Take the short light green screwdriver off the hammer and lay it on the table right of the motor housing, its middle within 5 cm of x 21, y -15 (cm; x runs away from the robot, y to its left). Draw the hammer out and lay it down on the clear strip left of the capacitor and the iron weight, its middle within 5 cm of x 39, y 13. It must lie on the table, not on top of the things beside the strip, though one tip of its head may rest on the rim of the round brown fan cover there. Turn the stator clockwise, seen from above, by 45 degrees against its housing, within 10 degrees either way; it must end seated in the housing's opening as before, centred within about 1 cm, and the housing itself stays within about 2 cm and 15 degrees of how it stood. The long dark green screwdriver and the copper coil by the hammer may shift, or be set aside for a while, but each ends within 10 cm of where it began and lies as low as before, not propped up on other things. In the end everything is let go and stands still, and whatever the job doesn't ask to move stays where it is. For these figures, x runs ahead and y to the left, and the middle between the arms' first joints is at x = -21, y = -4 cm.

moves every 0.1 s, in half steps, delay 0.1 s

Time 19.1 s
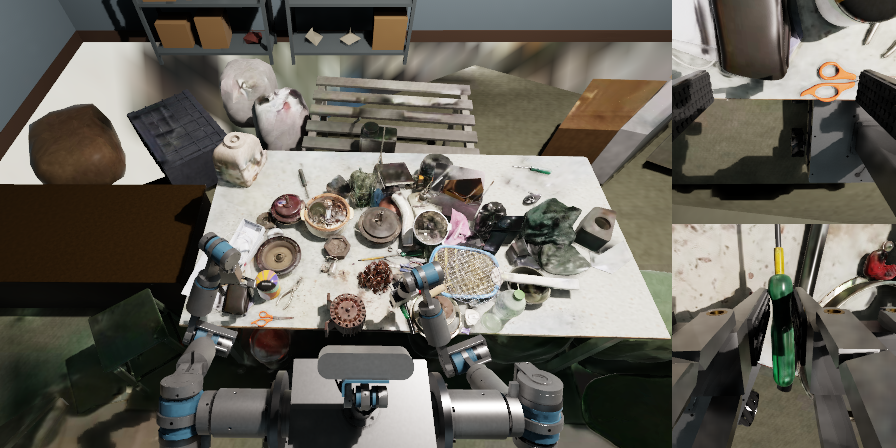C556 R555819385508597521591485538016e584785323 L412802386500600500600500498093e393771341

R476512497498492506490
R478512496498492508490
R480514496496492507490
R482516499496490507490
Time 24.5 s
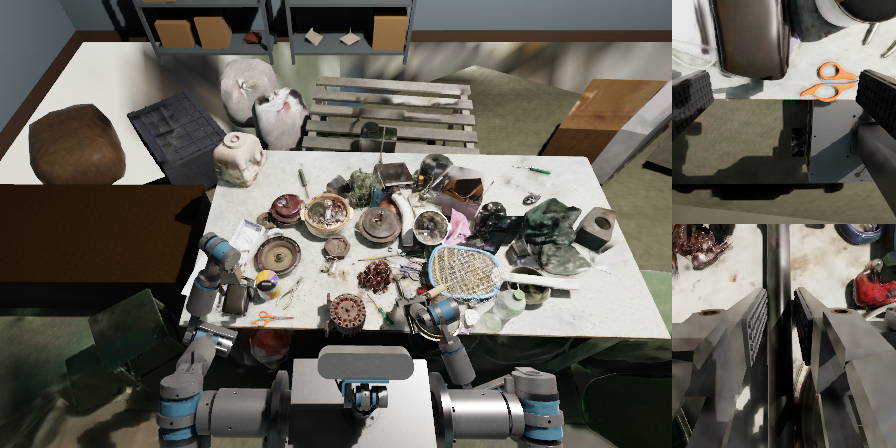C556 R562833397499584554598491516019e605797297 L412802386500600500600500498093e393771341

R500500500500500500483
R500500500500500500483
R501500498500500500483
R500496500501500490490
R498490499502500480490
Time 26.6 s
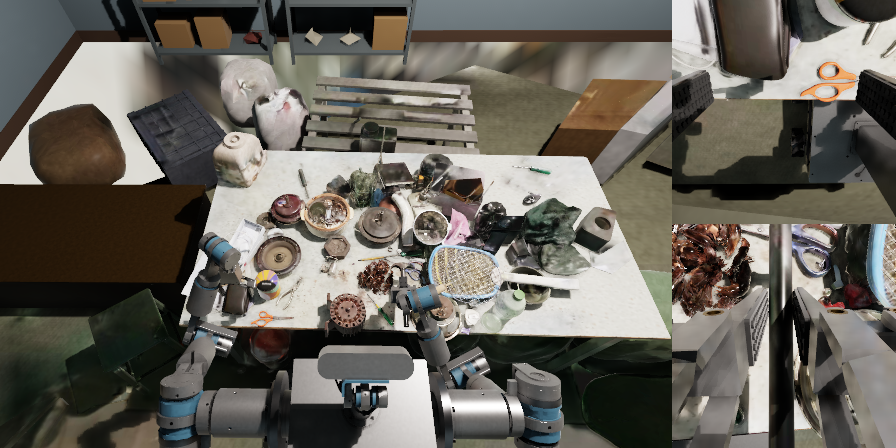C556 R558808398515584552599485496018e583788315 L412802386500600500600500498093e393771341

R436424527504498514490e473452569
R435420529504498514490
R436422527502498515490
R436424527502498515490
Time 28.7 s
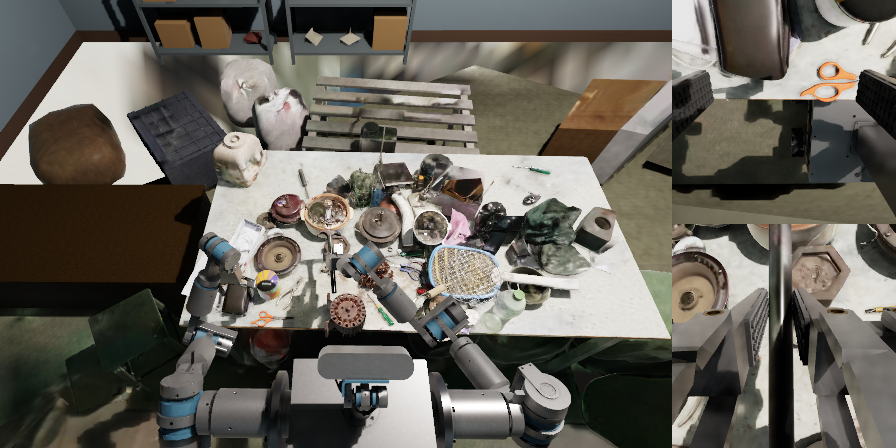C556 R490795423481578560598516510018e567763340 L412802386500600500600500498093e393771341

R425588528497504516490e497488510
R445580530498506514490e497488510
R464568531496506513490e498490508
R478554531497508512490e498492506
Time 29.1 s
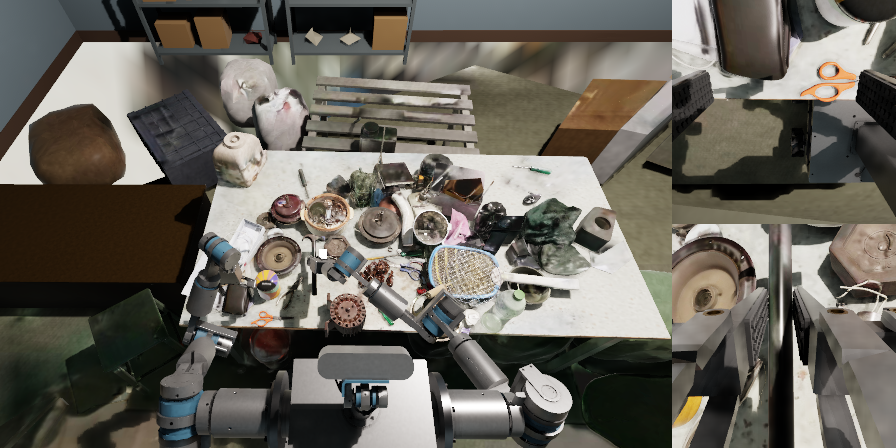C556 R475813429474577559596527506018e567761342 L412802386500600500600500498093e393771341

R488538526499508510490e498492506
R495520515500504506490e501498502
R498506506e499498502
hold
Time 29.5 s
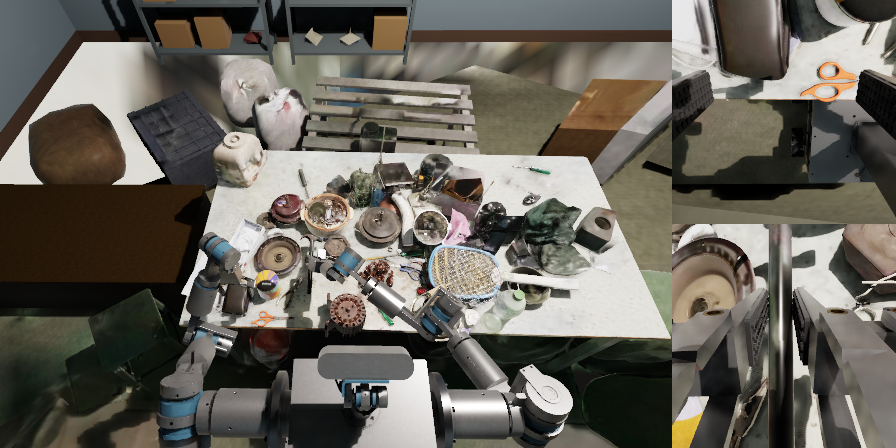C556 R473820434472575559594534502018e566759343 L412802386500600500600500498093e393771341

hold
hold
hold
R499512504
R499524504
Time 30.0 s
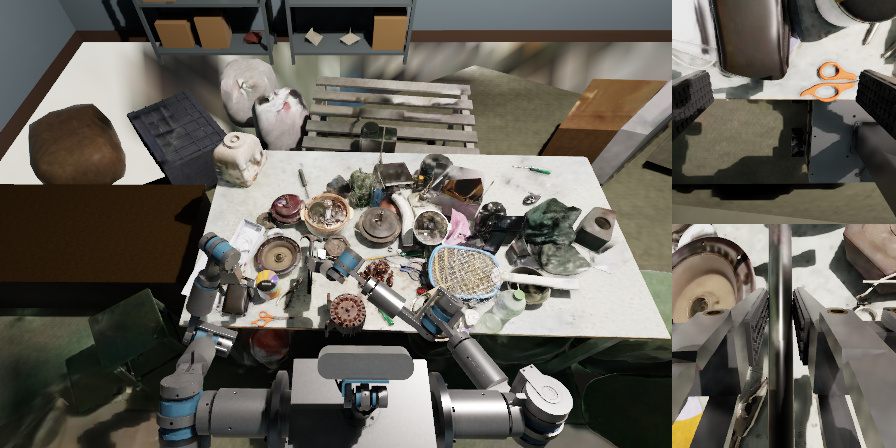C556 R473820434472575559594534502018e566760343 L412802386500600500600500498093e393771341

R499526504
R497526503e483512478
R499526504e481514478
R498520499
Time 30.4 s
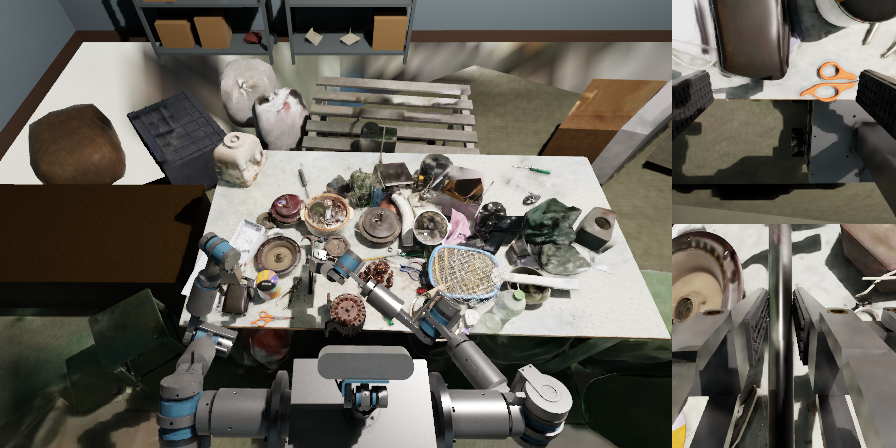C556 R473827435472575559594534502018e565761341 L412802386500600500600500498093e393771341

R500518500
R498520499
R501516498
R501510498
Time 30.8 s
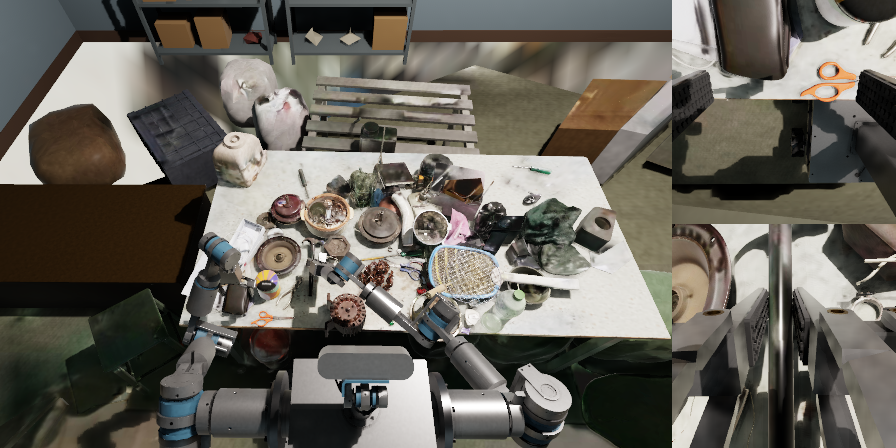C556 R473830435472575560594534502018e564762339 L412802386500600500600500498093e393771341

R500506500501500498514
R500502500501500498510
R499498502500500500509
hold
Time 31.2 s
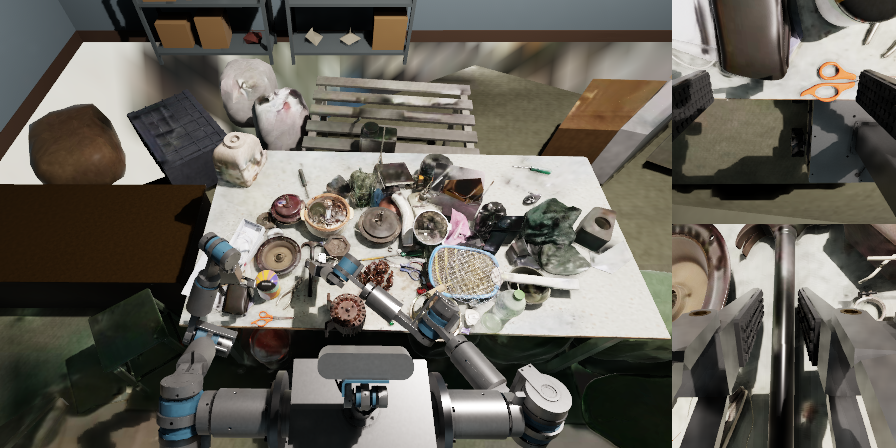C556 R473830436472575560594533502025e564761340 L412802386500600500600500498093e393771341

hold
hold
R500480500
R500460500
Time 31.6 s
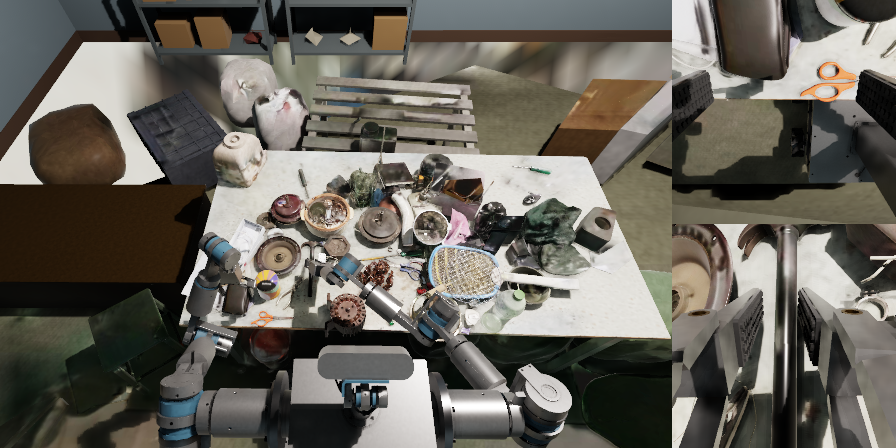C556 R472829435472575560594534502026e565761341 L412802386500600500600500498093e393771341

R520448502502486492491
R543448504504472487491e549512519
R550448506502470486494e551510517
R549448504502470486500
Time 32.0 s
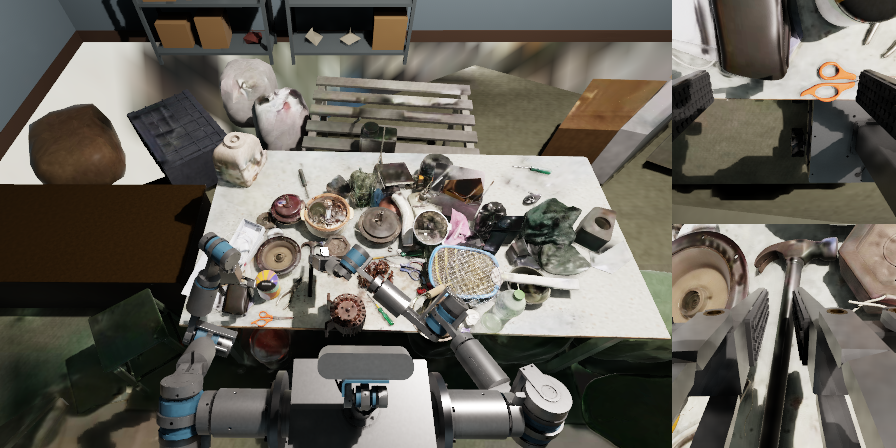C556 R477818435469576557595527517017e571761344 L412802386500600500600500498093e393771341

R550446506503468484500
R550446506503470484500
R530466505518446468500e525490516
R510492503533422451500e512494508
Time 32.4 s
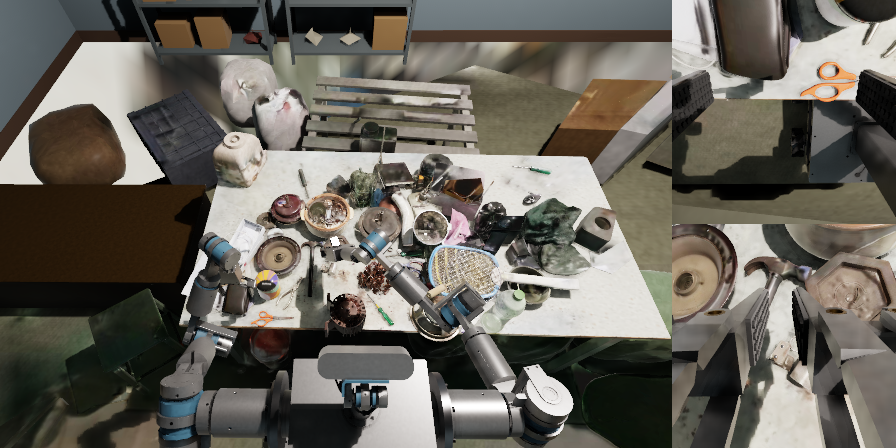C556 R487807437465578551589510544017e580759350 L412802386500600500600500498093e393771341

R498502499536418448500
R500500500537418446500
R502498501521456471500
R500498500503494497500e493508494
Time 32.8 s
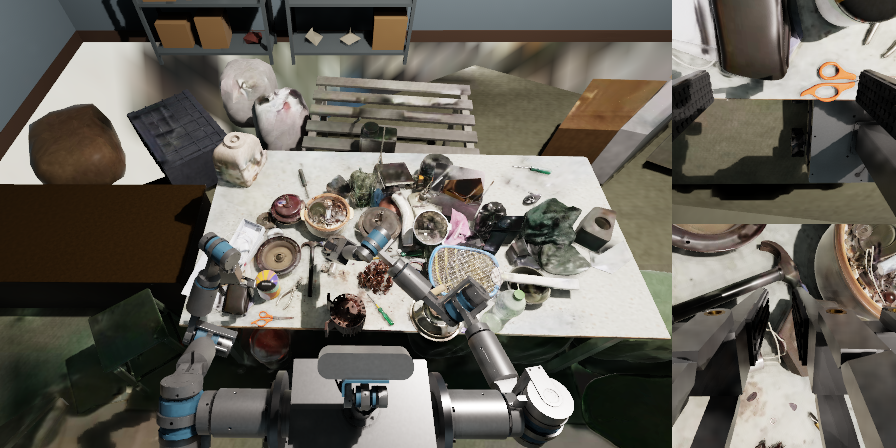C556 R487807436465579551546467582017e584756353 L412802386500600500600500498093e393771341

Re490510491
hold
hold
hold
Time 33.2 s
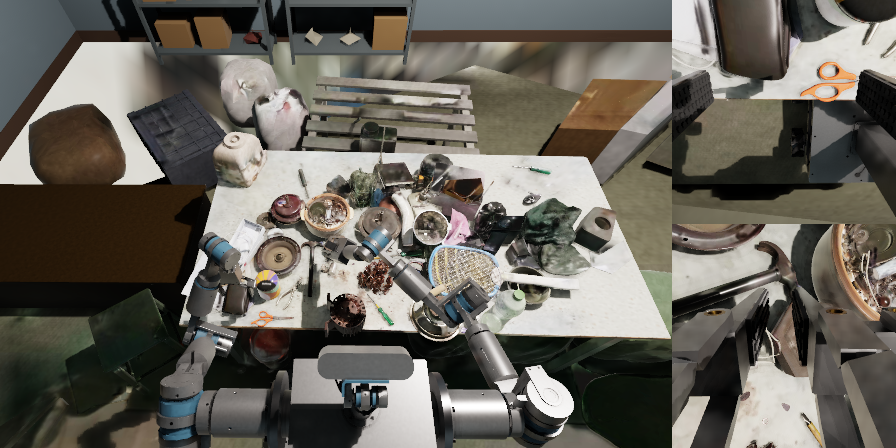C556 R488807437465578551545466583017e583757352 L412802386500600500600500498093e393771341

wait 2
R503500503e498498499
R512498508501498496500e500500500
R527496516502496492500e500500500
R539498524500494492500e502502499
R550498529501494490500e503504497
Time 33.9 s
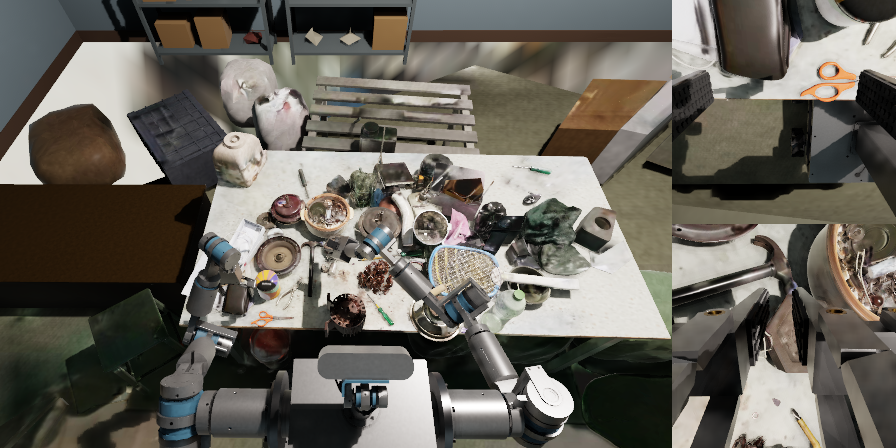C556 R491806439466579551541464584017e583757352 L412802386500600500600500498093e393771341

R564502531500494487500e505506497
R573506530498490487500e507504498
R581510528498488487500e509506497
R589516524496488484500e509506497
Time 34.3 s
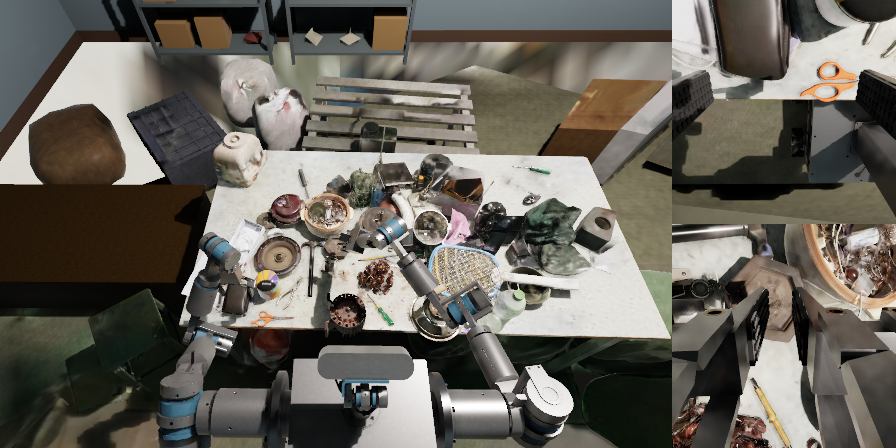C556 R505807445471582548531460586017e584758351 L412802386500600500600500498093e393771341

R592522519494488484500e509504498
R592524513492486485500e509504498
R594530505489484486500e511504499
R589534495489482488500e513504498
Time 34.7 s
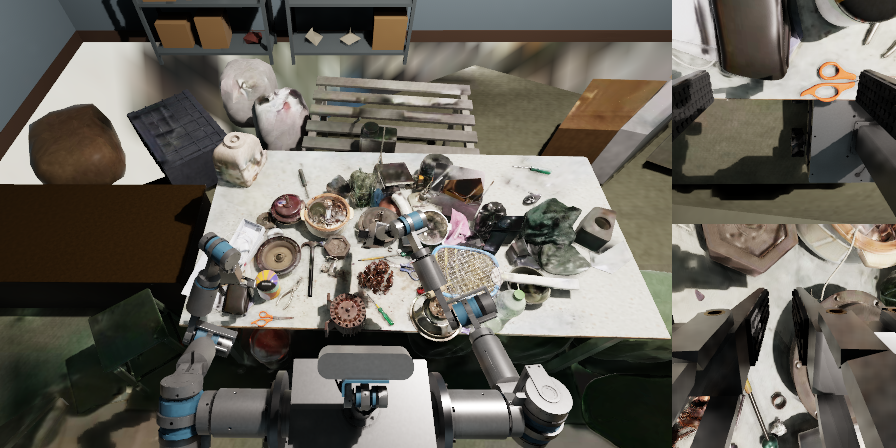C556 R524812449476588541515461591017e586759351 L412802386500600500600500498093e393771341

R583534489488482492500e513504498
R578536483487484494500e511504497
R568532482489484495500e511504499
R558532480489482495500e511502499
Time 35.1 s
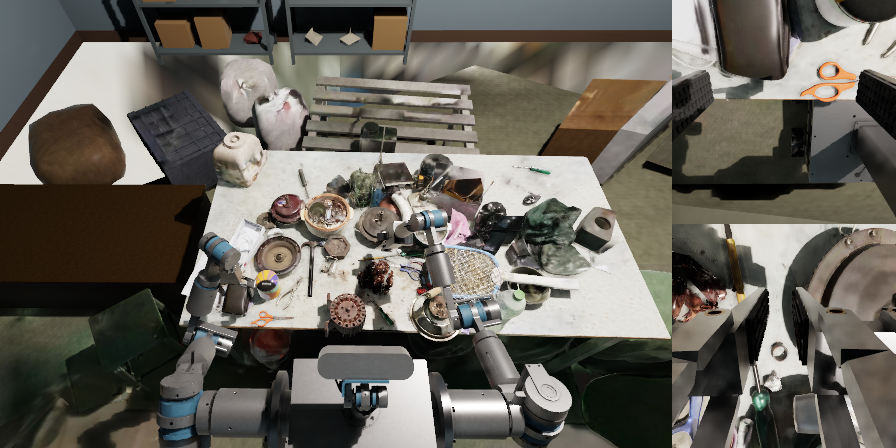C556 R541819446477592530499469595017e589760350 L412802386500600500600500498093e393771341

R548526479490486497500e509502498
R537522480492490500500e509504497
R525516485496490501500e507504498
R517508492e502502499
